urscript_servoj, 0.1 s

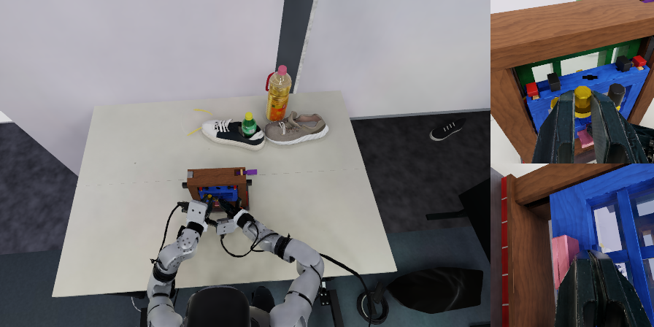R joints -61 -42 77 7 4 8 -13, 389 24 98, 69 69 -22, 39 -10 92, 0. L joints -40 24 -7 -33 -58 69 35, 366 53 194, 91 -32 -25, -34 -94 -4, 10. Camera 36 -40 1035, 47 -3 -88, -5 -100 1
servoj([-1.0694, -0.7265, 1.3378, 0.1191, 0.0719, 0.1394, -0.2329]) # right
rq_move(255) # right
servoj([-0.6947, 0.4173, -0.1196, -0.5739, -1.0191, 1.2029, 0.6086]) # left
rq_move(222) # left

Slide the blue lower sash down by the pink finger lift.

servoj([-1.0352, -0.6846, 1.3667, 0.2031, 0.0423, 0.0889, -0.2614]) # right
rq_move(255) # left
